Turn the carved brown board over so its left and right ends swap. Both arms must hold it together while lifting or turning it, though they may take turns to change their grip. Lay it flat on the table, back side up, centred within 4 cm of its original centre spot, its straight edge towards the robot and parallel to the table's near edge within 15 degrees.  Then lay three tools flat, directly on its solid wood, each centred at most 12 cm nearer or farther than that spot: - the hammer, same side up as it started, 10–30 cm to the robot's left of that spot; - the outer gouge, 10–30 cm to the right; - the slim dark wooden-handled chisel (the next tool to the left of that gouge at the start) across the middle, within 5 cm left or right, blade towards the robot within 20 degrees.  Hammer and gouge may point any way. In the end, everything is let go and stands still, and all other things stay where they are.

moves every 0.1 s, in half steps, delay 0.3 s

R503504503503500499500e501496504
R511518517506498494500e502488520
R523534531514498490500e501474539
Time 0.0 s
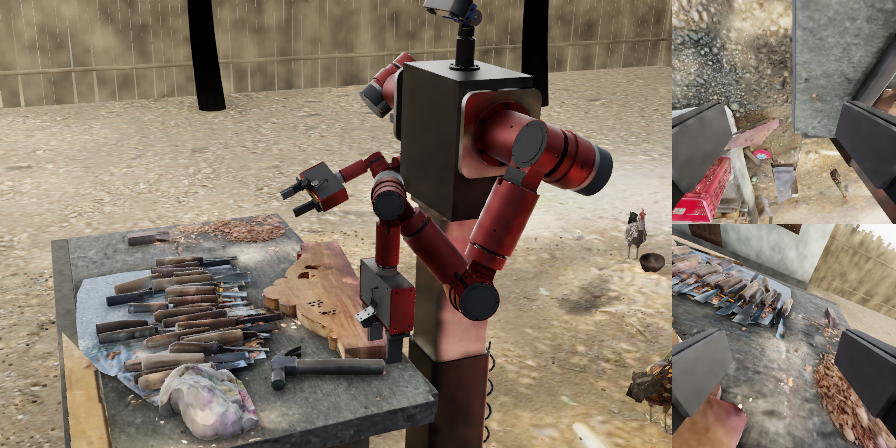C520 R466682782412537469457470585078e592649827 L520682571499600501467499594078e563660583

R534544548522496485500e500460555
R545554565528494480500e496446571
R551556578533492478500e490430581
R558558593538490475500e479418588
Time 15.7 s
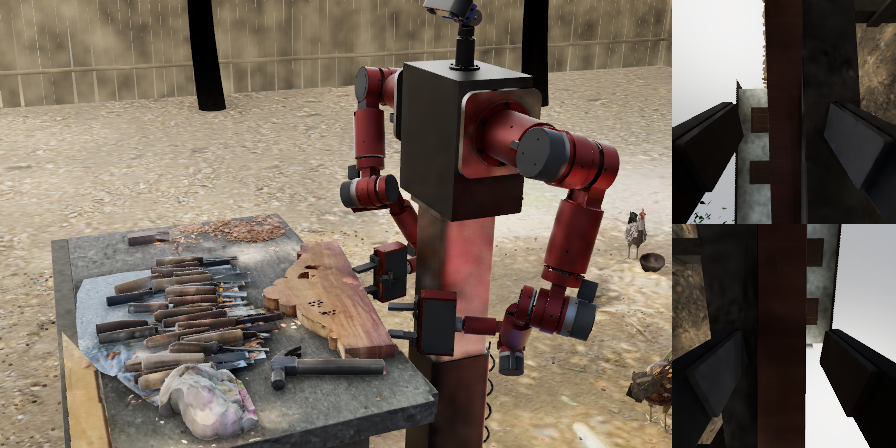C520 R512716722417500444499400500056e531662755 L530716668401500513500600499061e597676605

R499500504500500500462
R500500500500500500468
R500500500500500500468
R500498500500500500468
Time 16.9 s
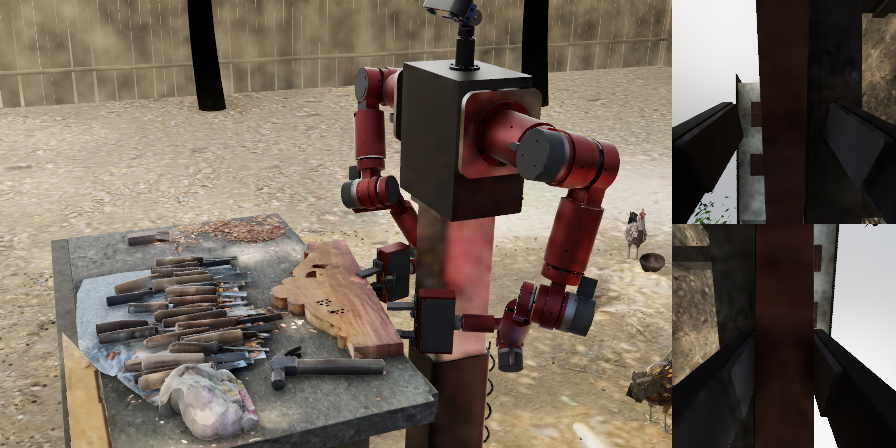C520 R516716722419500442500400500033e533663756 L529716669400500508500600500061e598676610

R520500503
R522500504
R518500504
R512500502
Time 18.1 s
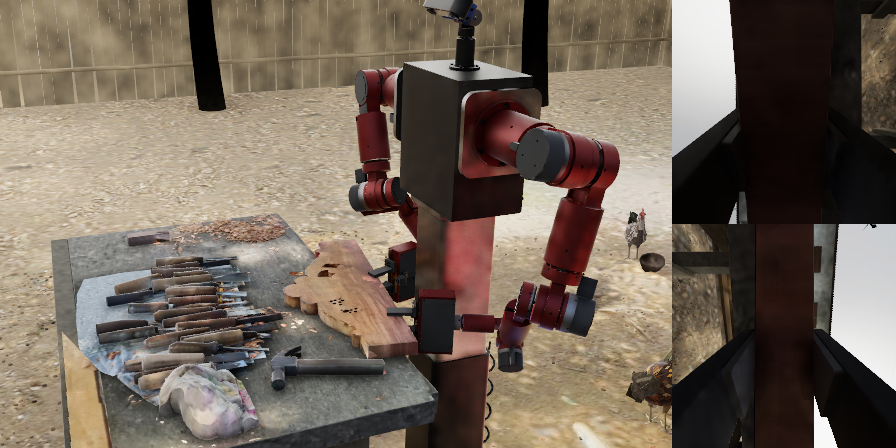C520 R523716723419500441500400500033e537665759 L529716669400500509500600500033e598676609

R498482499 L499482497
R492486497 L491486495
R487482495499500502490 L485480495499500502490
R483480494499502504490 L481478493
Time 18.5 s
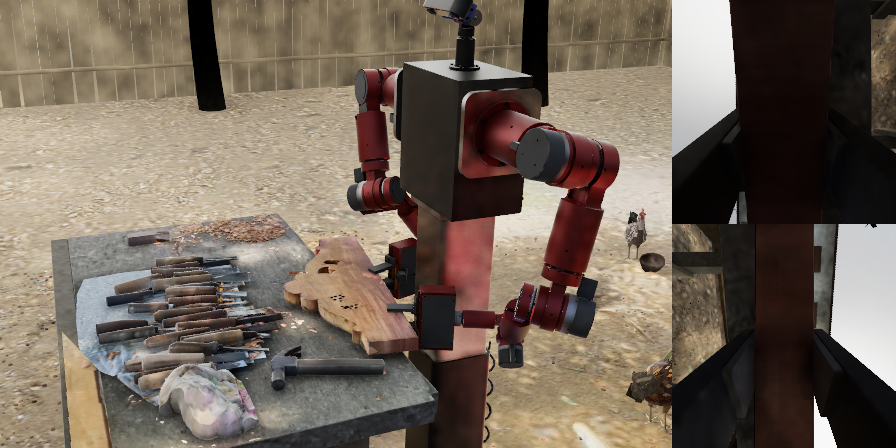C520 R523713723419500441500400500033e536664757 L529713669400500509500600500033e598676607

R489488496 L487486495
R497496497 L497496497
hold
hold
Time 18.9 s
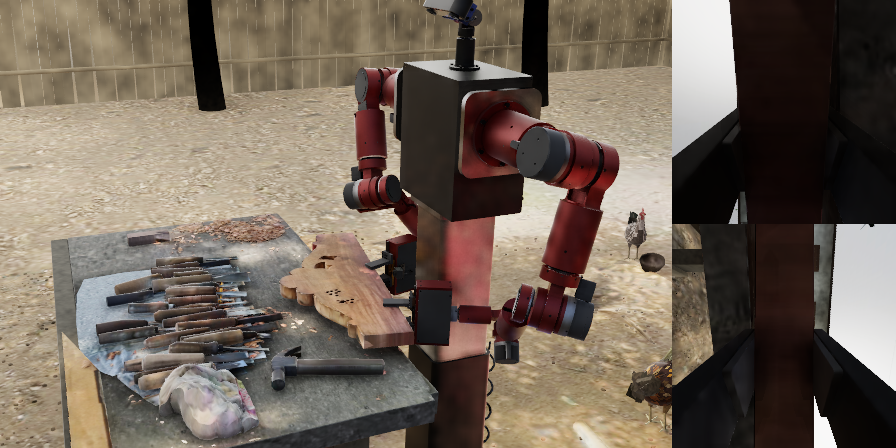C520 R521710723419499442501400501033e533662755 L527709669400499509499600500033e596676605

hold
R492492497 L492490497499500502490
R484484497499500502490 L484480497497502503490
R483480494 L481478493
R485482495499500504490 L481478493497500503490
R483482494 L481478493
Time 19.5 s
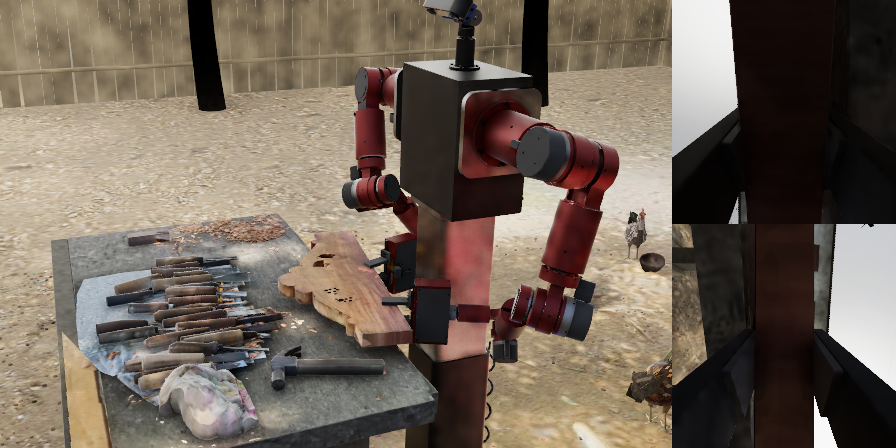C520 R519708722418498442501400501033e532662754 L525708668400499509499600499033e595675604

R487486495 L487484495
R487486495499500502490 L485484495499500504490
R485484495497502503490 L483480494
R483484494 L481480493497502503490
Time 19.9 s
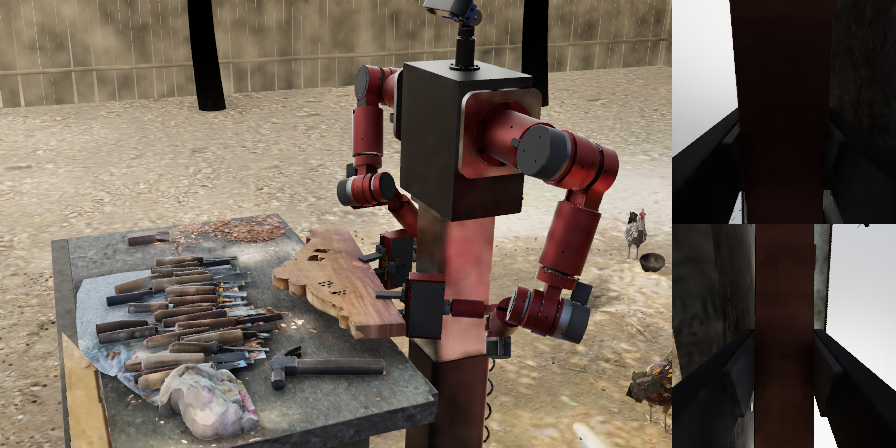C520 R516705721418496442503400502033e528659752 L522704667401498510497600498033e592675601

R482484496 L479480495
R480484495497500501490e475494500 L480478495497500501490
R487488495e482498504 L487484495
R486490497 L485486495497500501490
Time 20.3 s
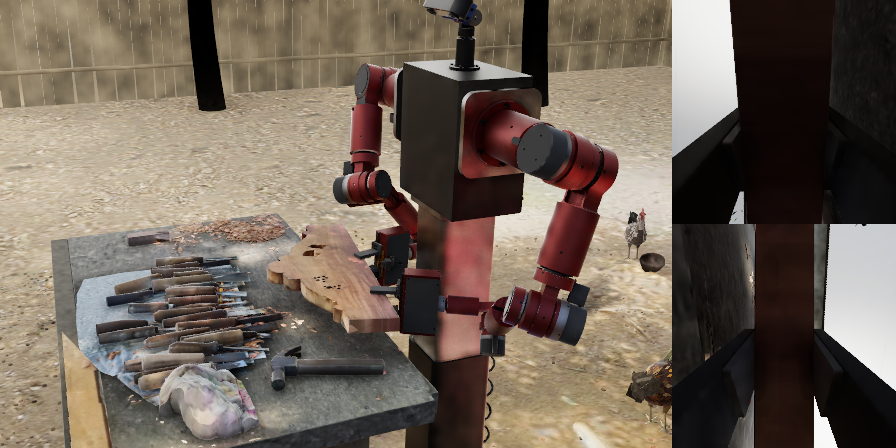C520 R513701720418494443505400503033e526658750 L518700666401496511496600497033e590674598

R483486494497500501490 L483482494
R481484493 L480480495497500503490
R480484495497500501490 L479480495
R480484495497500503490 L480478495497500503490
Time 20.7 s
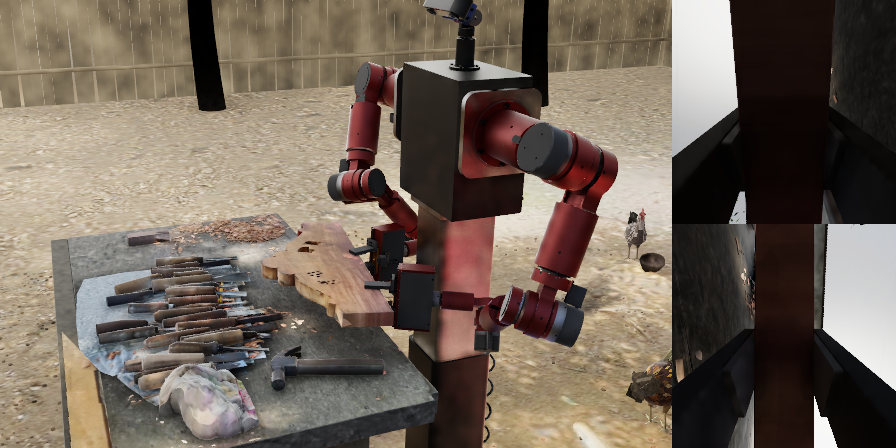C520 R510698719418493443505400505033e522656749 L515696665401495511495600496033e588673596

R487488495 L485482495
R487488495 L485484495497500501490
R482486496497502501490 L480482495
R480484495 L479478495496500501490
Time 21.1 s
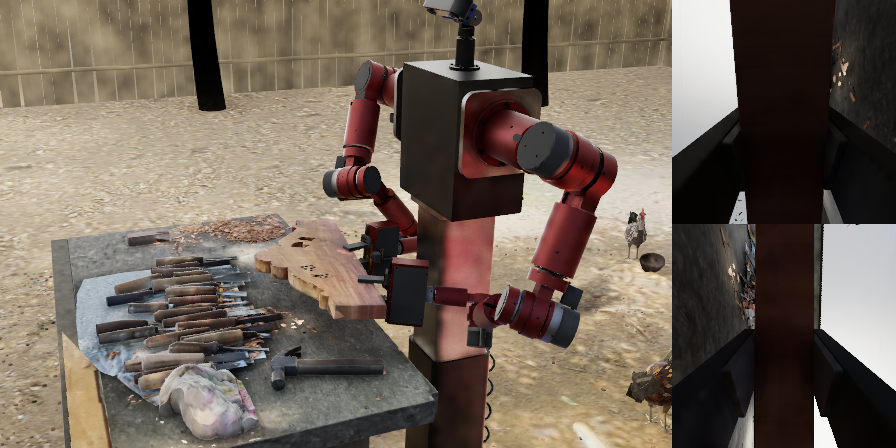C520 R506695718418491443507400507033e518654748 L511692664401494511493600494033e586672594

R481484493497500501490 L480478495
R481484493 L480480495497500503490
R486490497 L487486495
R486490497497500501490e482496504 L486484497
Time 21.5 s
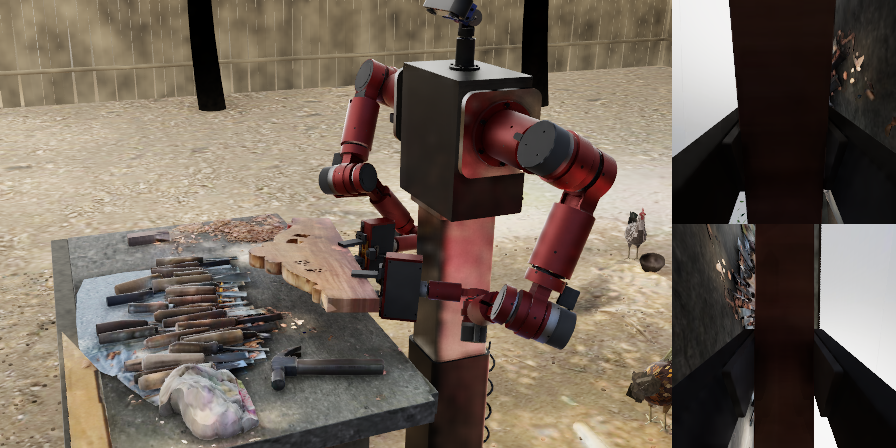C520 R502692717418489444507401508033e516651747 L507688663401494511493599492033e583671592

R482486496e480494503 L482482496496502501490
R480486495498500499490 L480478495
R480486495496500501490 L480478495496500501490
R480484495 L480478495
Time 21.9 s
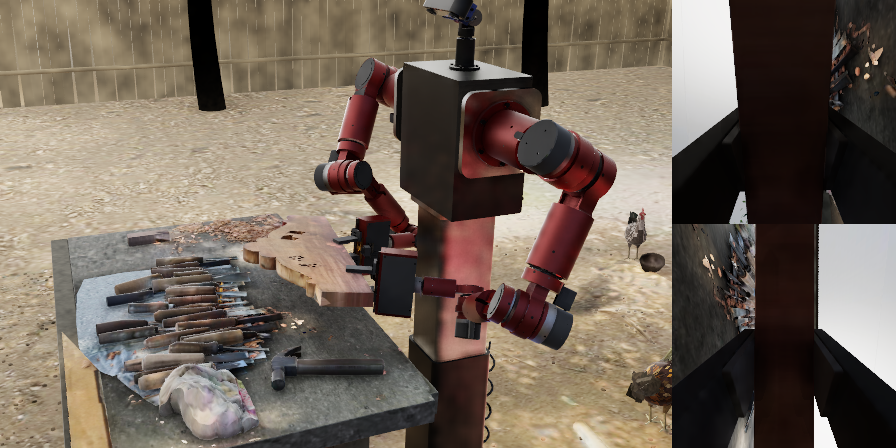C520 R499690716418488444508401510033e512649747 L504685662401493511492599491033e581670591

R486488497 L486484497
R486488497497500501490 L486484497497500501490
R482486496 L482480496
R480486495496500499490 L480478495496500501490
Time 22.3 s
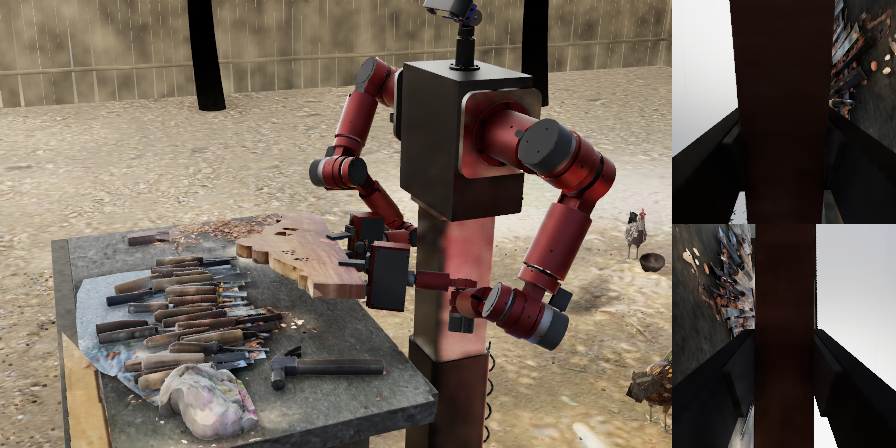C520 R495687716418487444508401512033e509647746 L500681662401494512492599489033e579668589

R480486495 L480478495
R480484495496500501490 L482478498496500501490
R487490495 L488484498
R488490498 L486484497
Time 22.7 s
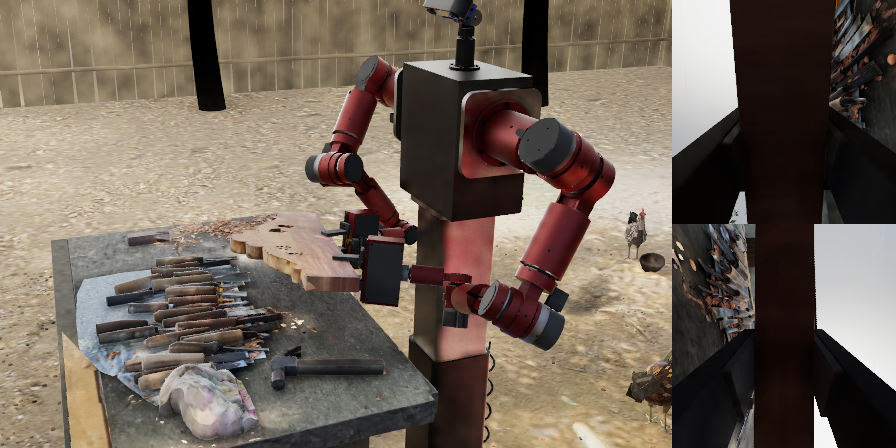C520 R491684715418486445508401514033e506644745 L496677661401494512492599487033e577667587

R484486497496500499490 L484480498496500499490
R482484496 L482476498
R482484496496500499490 L482476498496500501490
R480486495 L482478498
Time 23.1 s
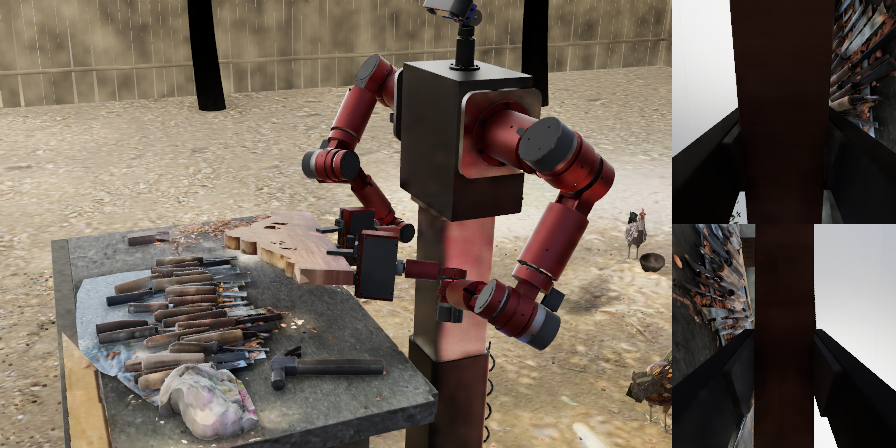C520 R488681714418485445508402516033e504641745 L493673660401495512493599485033e575665586

R486490497 L486484497
R486490497496500499490 L488482498496500501490
R484488497494500498490 L484478498494500500490
R482486496 L483476500494500500490
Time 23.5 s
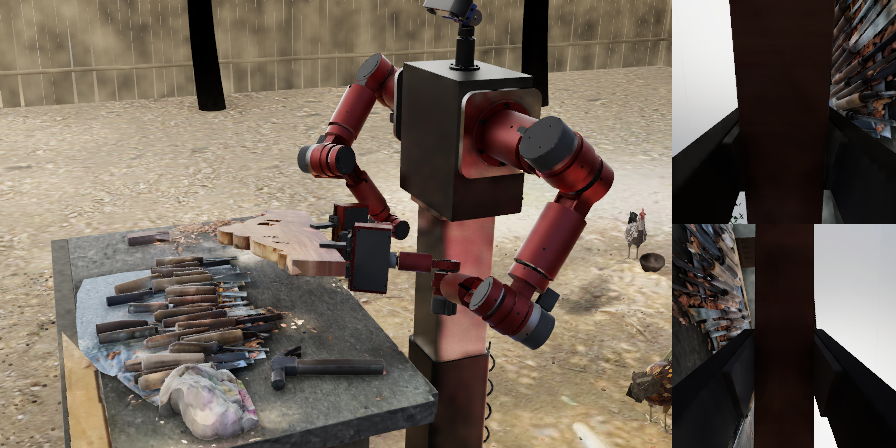C520 R485678713418484445507402518033e501638744 L489669660401495512493598483033e572664585

R482486496494500498490 L484476498
R482484496 L482476498494500498490
R486488497 L487482500
R488488498496500499490 L487480500496500501490
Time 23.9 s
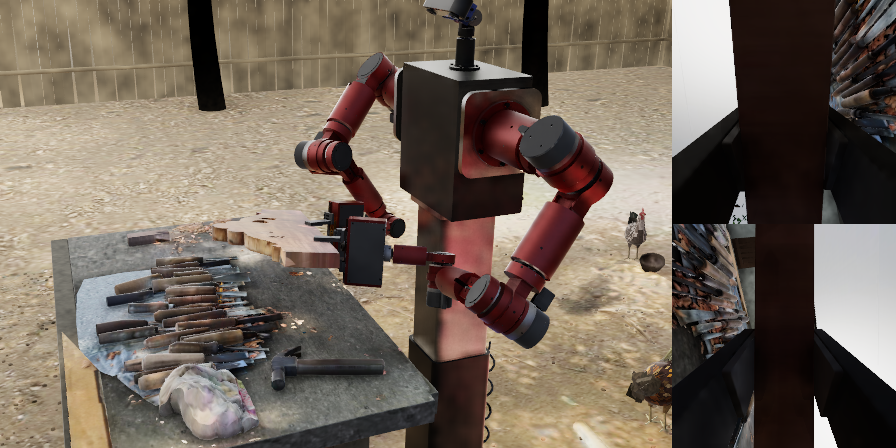C520 R481676712418483446506402521033e499635744 L486665659401496512494598480033e570662585

R486488497 L485478501
R482486496494500498490 L483476500494500498490
R482486496494500498490 L483476500494500498490
R484486497496500499490 L483474500494500500490
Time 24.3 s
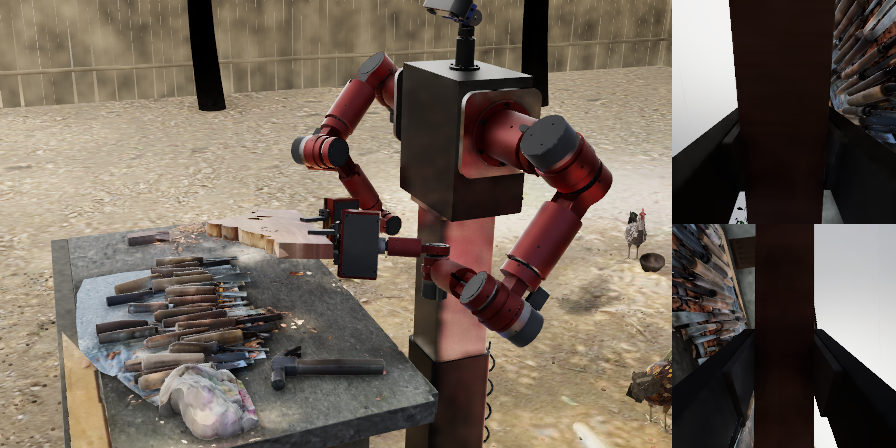C520 R478673712417483446505403523033e497632744 L483661659401498512495597477033e568660585

R488488498 L487482500
R488488498496500499490 L489482500496500499490
R486488497494500498490 L485476501494500498490
R484486497494500498490 L485474501494500498490
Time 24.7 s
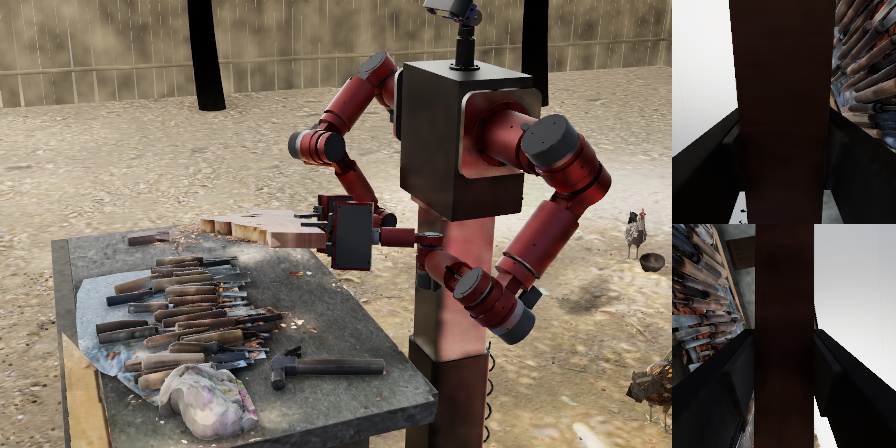C520 R475671711417483447503404526033e494629744 L479657659401500512497596474033e565658585

R484486497494500498490 L485476501494500498490
R484484497494500498490 L483476500494502498490
R488488498 L487480502
R488488498496500499490 L489480502496500499490
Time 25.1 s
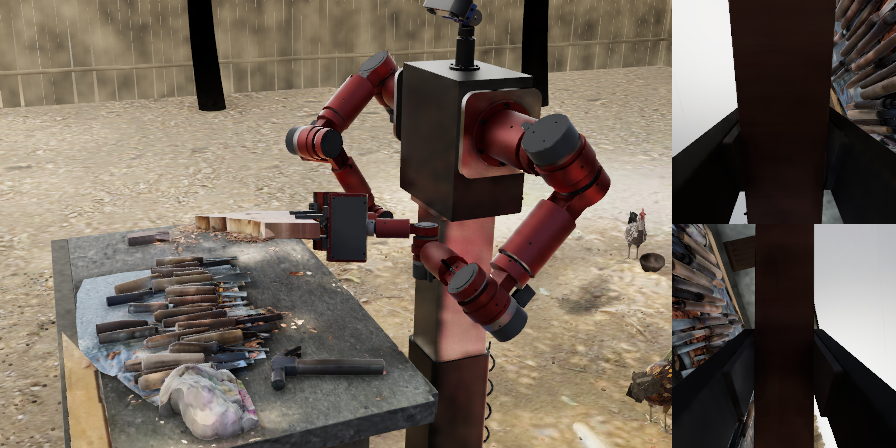C520 R472668711417482447501405530033e492627744 L476652659401502512499595470032e562656585

R486488497495500496490 L487478502494500498490
R486486497495500496490 L485474501494500498490
R486486497494500498490 L484474503494500498490
R486486497494500498490 L484474503494500498490
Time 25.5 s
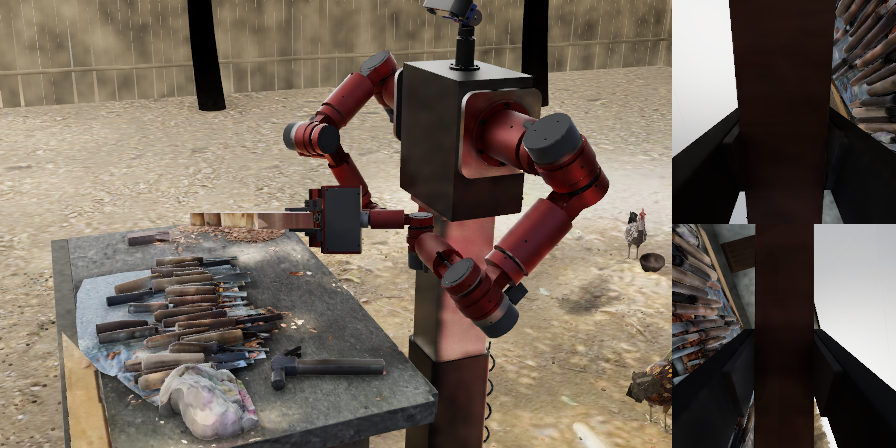C520 R469666710417482448500406533033e491624744 L473648659401505512501595468032e559654585

R491490497 L491482501
R491490497496500499490 L490480503496502499490
R488488498495500496490 L486478504492502497490
R488486498495500496490 L484474503492500497490
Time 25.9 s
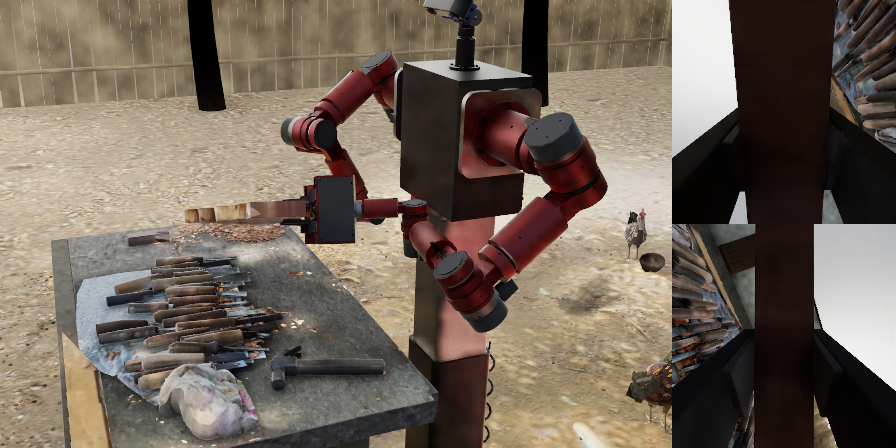C520 R467664710416482448498407536033e489621744 L470644659401507511503593464032e555650586

R488486498492500497490 L486472504492500497490
R486486497492502497490 L486472504492502497490
R491488497 L489480502
R491488497497500497490 L489480502496500499490
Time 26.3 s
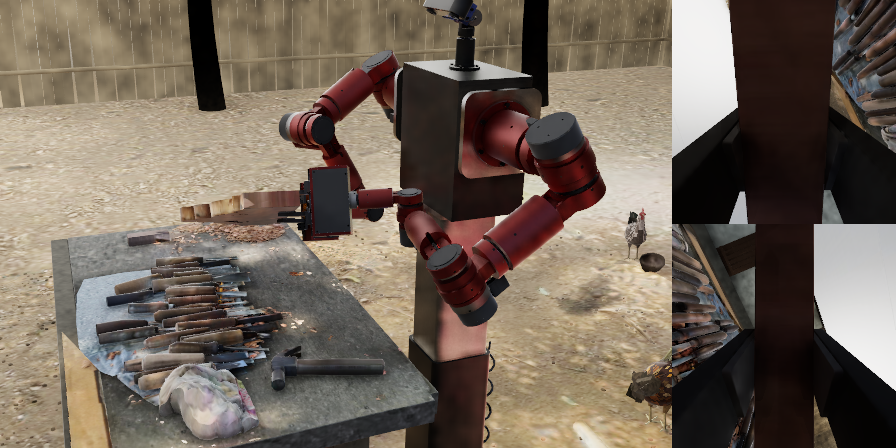C520 R464661709416482449495408540033e487618745 L467639659401511511505592460032e552647587

R490488499495500496490 L486478504492500497490
R488486498492502497490 L485472505492502497490
R489488496493502495490 L485474505492502497490
R489486496493500495490 L485474505492502497490
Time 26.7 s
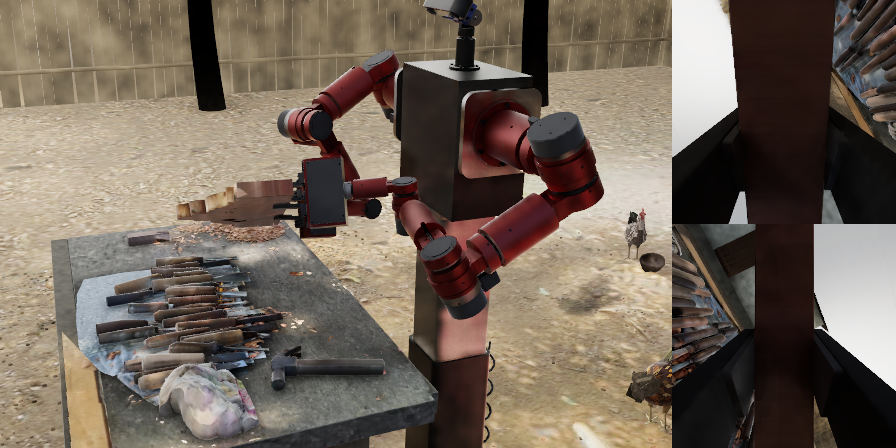C520 R462659709415483450493410543033e486615745 L464635659402514511508590457032e548643588

R492490497 L490480503
R494490498494500498490 L490480503494502498490
R492488497493502495490 L487478506492502497490
R491486497493502495490 L485472505492502497490
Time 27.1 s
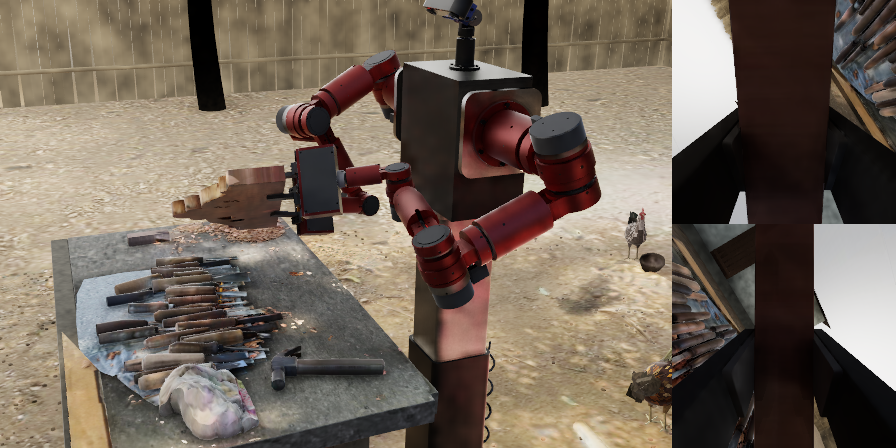C520 R460657708414483452490412547033e485612746 L461631660402517511510588453032e544637589

R491486497493500495490 L485474505491502497490
R491488497492500497490 L485472505492502497490
R492490497492502497490 L490478505492502497490
R494490498493502495490 L490478505492502497490
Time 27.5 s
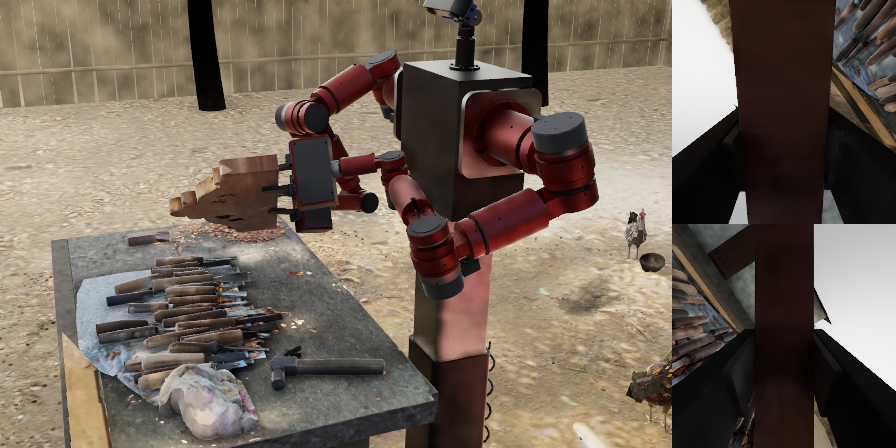C520 R459655707413484453488415551033e484610746 L458626661403520511512585449033e541633590

R493488495493502495490 L487476506492502497490
R491488495492502497490 L485474505492502497490
R493488495492502497490 L485474505492502497490
R492486497493502495490 L485474505492502497490
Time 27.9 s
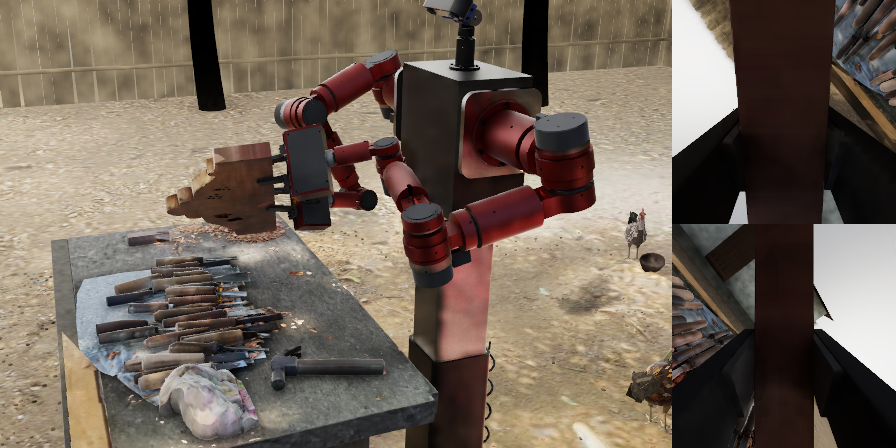C520 R457653707412484455486418556033e483608747 L456622661404524511514582445033e539627591

R494490498495502496490 L490480505494502498490
R495490496492502497490 L490478505492502497490
R494488494491502497490 L487476506491504497490
R493488495492502497490 L487474508492504497490
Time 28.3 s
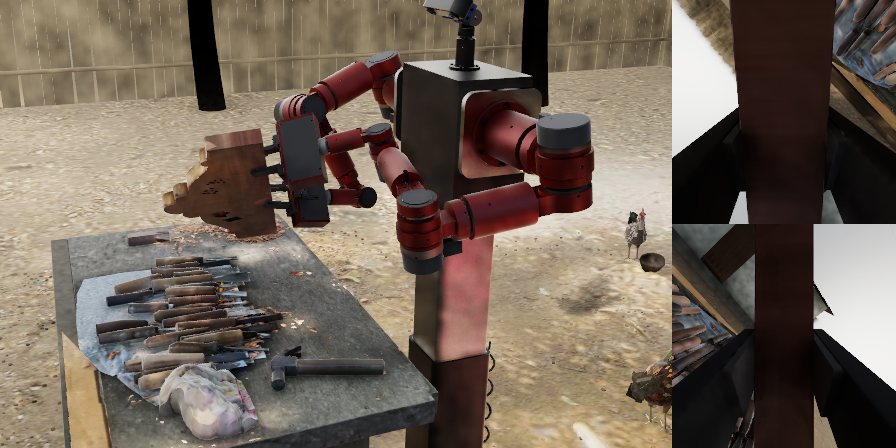C520 R456650706411484457484422560033e482606747 L453618662404528511516579440032e536621593

R493488495491502495490 L485474507491502497490
R493486495491504495490 L485474507491502497490
R495488496494502498490 L489478507494504500490
R496490494494502498490 L490478505492504499490
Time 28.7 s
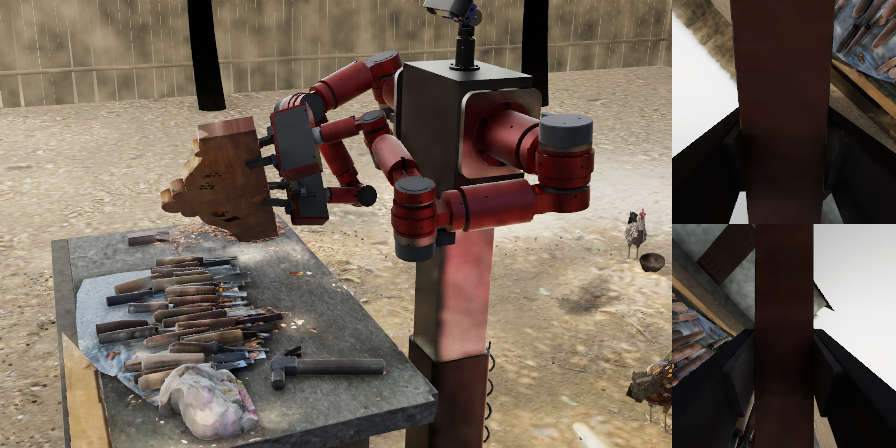C520 R455648705410485459483426565033e481605748 L450613663406531511517574435032e534615595

R496490492491504497490 L487476506491504497490
R496488492491504497490 L487474508491504497490
R496488494491504497490 L487474508491504497490
R496488494491504497490 L486472510490504499490
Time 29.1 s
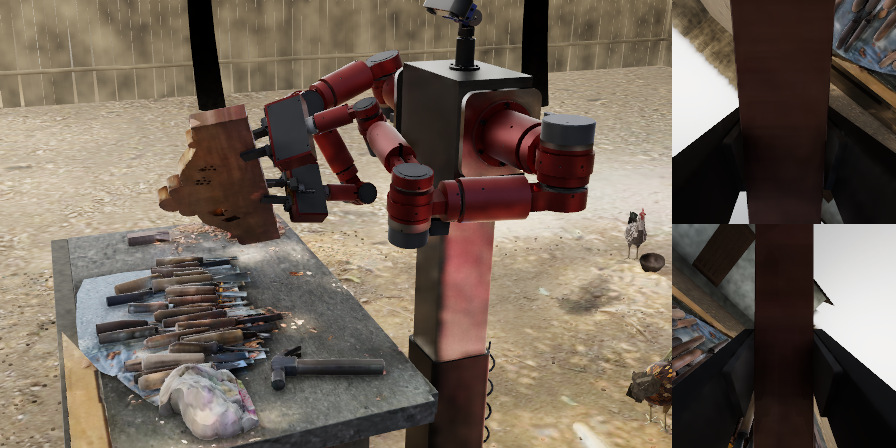C520 R454646704409485462483430569033e481604748 L447609665407534511518570431033e533609597

R498492495492502497490 L489480507494502500490
R498490493492502497490 L490482505492504497490
R497488490491504497490 L487478506491506497490
R495488490491506497490 L487472508490506499490
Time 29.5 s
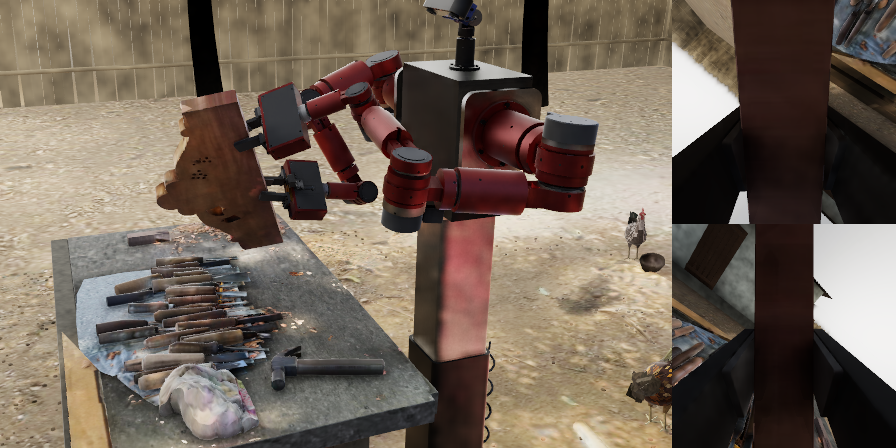C520 R453644703407485466483435574033e481603748 L444605666408538511518565426033e532602600

R497488490489506496490 L488474511488504498490
R496488492489504496490 L488474511488504498490
R498492495494502498490 L491480507492504499490
R497490490492504499490 L491480507492506499490
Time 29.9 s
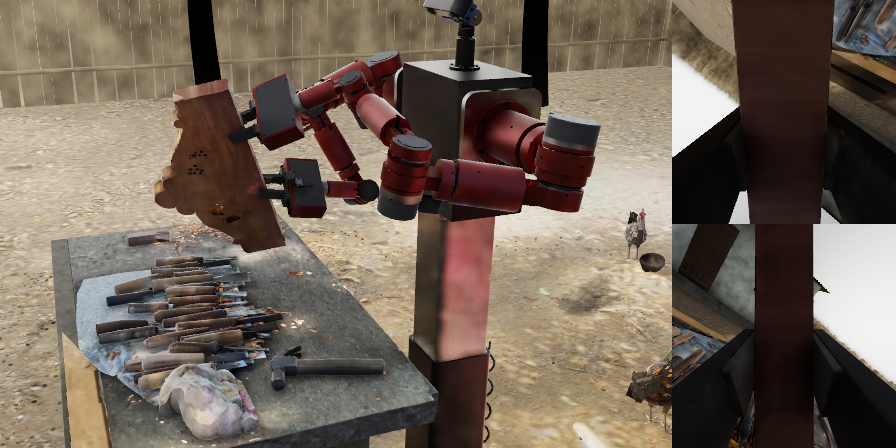C520 R453642701406485470484441579033e481603747 L441601667410541512517559421032e532597602

R496488488488506498490 L487476508487508500490
R498488487488508498490 L486474510487508500490
R498488487488508498490 L488474511487508500490
R498488487488506498490 L488474511487506500490
